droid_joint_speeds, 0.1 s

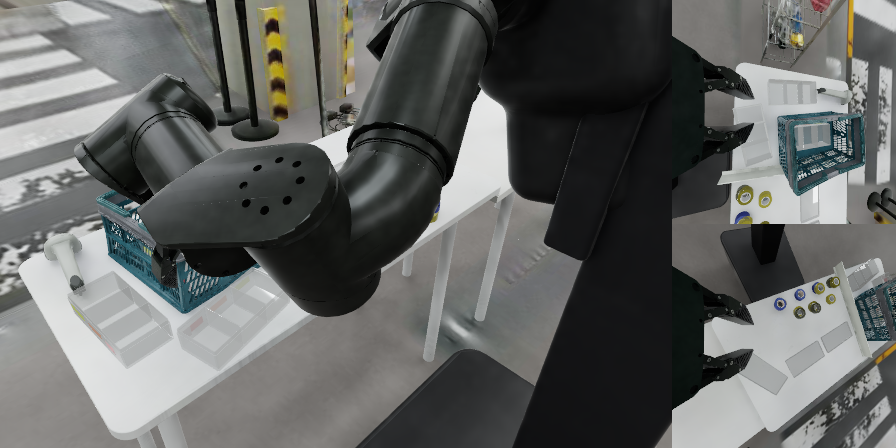R joints 48 -86 -41 -113 -33 33 48, 373 -402 236, 18 33 -93, 89 -45 1, 49. L joints 30 57 39 -125 95 69 34, 306 430 193, 39 1 -92, 2 -100 0, 49. Camera -291 667 709, 59 -56 -58, -69 -72 0

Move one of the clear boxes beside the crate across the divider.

[0.10, -0.35, 0.26, -0.42, -0.22, -0.06, -0.45, 0.59, -0.78, 0.58, -1.42, 0.81, -0.27, -0.95, -0.26, 0.65]
